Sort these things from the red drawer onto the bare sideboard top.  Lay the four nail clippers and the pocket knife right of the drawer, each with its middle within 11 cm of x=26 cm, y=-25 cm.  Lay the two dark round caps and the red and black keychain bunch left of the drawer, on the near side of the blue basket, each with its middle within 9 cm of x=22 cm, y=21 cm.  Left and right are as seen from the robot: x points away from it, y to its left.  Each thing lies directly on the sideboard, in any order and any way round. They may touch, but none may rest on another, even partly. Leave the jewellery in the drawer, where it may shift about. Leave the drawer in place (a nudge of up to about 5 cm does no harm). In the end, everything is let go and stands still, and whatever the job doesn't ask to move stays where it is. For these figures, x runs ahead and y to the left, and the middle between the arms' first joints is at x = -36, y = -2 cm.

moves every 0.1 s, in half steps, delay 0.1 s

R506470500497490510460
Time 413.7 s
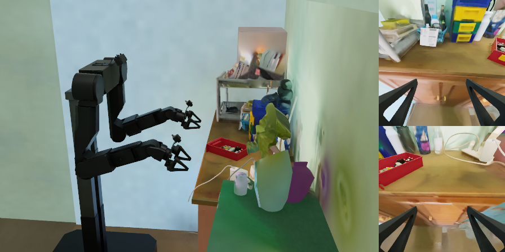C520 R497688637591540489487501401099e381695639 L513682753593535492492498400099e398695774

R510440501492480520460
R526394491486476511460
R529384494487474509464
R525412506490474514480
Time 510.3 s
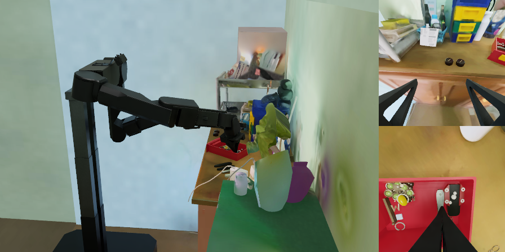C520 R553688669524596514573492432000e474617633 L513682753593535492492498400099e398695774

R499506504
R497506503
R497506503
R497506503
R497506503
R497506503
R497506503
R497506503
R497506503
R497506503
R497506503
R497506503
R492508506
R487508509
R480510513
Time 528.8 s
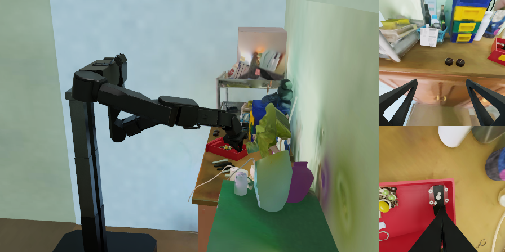C520 R558687665536593508569479430000e474616631 L513682753593535492492498400099e398695774

R474508517501494502500
R474510517
R474510517499494504500
R474510517499496504500
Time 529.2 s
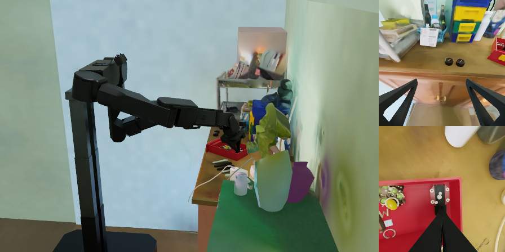C520 R556687667536593509569479430000e473616629 L513682753593535492492498400099e398695774

R474510517
R472510517501494502500
R478496512505494504500
R483484507507494504500
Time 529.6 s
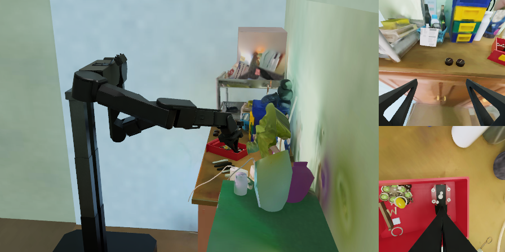C520 R553687669536593509570480431000e472617627 L513682753593535492492498400099e398695774

R494476507515494505500
R502470507524492505500
R515464500524496503500
R522460488524502503500
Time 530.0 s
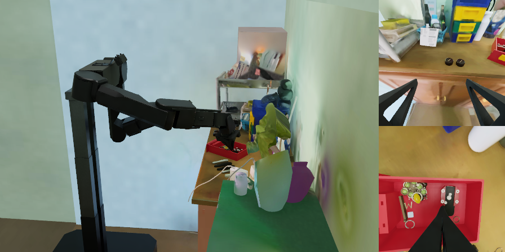C520 R549686673530593520576489436000e471617625 L513682753593535492492498400099e398695774

R522466490515502500500
R520472487505504497500
R514474496
R512472502
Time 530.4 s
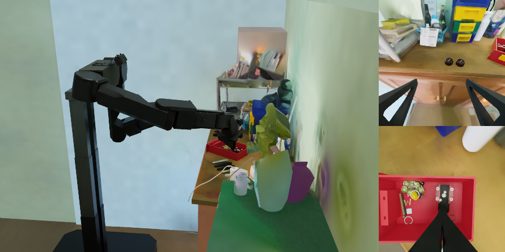C520 R550685670527592528576497435000e471617625 L513682753593535492492498400099e398695774

R511472503
R511472503
R510478503
R508480500
R508482500
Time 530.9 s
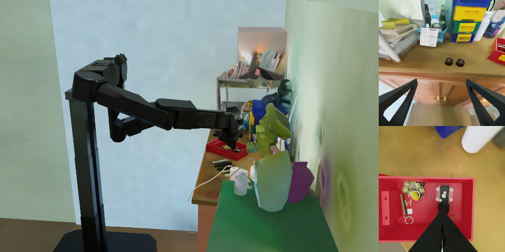C520 R550684671527592529576498435000e471617625 L513682753593535492492498400099e398695774

R506490500
R502496501
hold
hold
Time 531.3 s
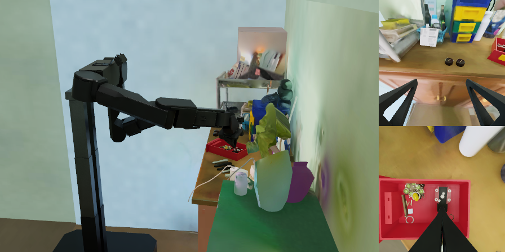C520 R551682671528592529576497435000e471616625 L513682753593535492492498400099e398695774

R499512502500502500540
R499522502500504500540
R496532505499502502531
R493534504499502504511
R491538502
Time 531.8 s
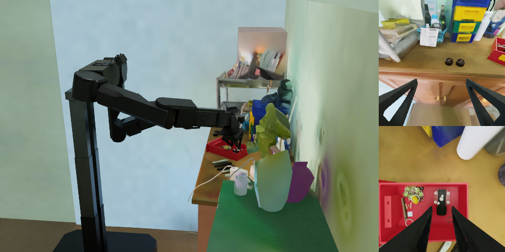C520 R553682672530591530575497433038e472616625 L513682753593535492492498400099e398695774

R489538497
R491536495
R490536497
R490540497
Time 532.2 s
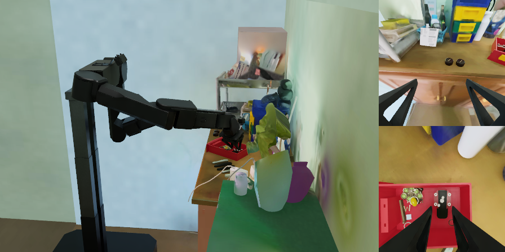C520 R553684672530590530574498432039e472617626 L513682753593535492492498400099e398695774

R489536497
R489530495
R492524493
R491524495
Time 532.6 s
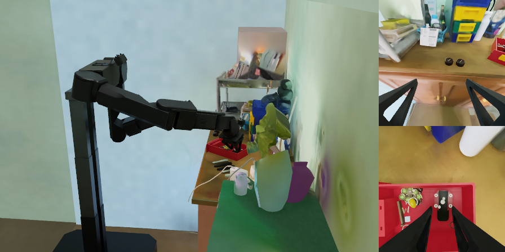C520 R553686672530591530574499432039e472618627 L513682753593535492492498400099e398695774

R491524495
R490524497
R492520498
R496510499
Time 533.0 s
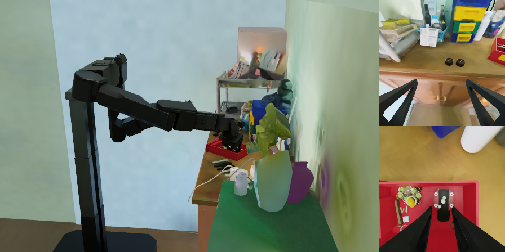C520 R552688672529591530574498433039e472619627 L513682753593535492492498400099e398695774

hold
hold
hold
R501500498502500501475
R504500495502500501475
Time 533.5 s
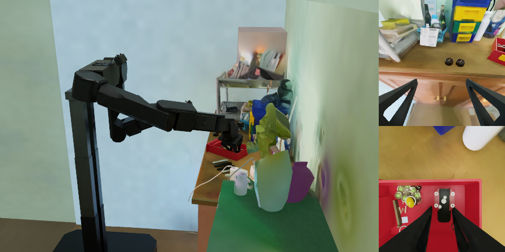C520 R552689672528591529574498433034e472619627 L513682753593535492492498400099e398695774

R504500495500502500487
R503500497500502500491
R501496498500500500491
R501492498500500500491
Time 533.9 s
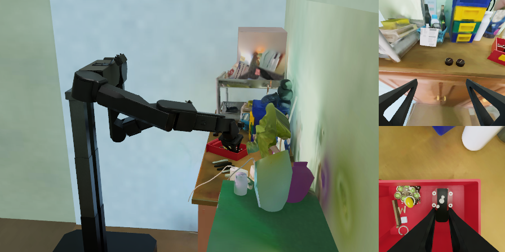C520 R552689672529591530574499433024e472619627 L513682753593535492492498400099e398695774

R501466498
R499440498
R499418502
R506398502504498495490
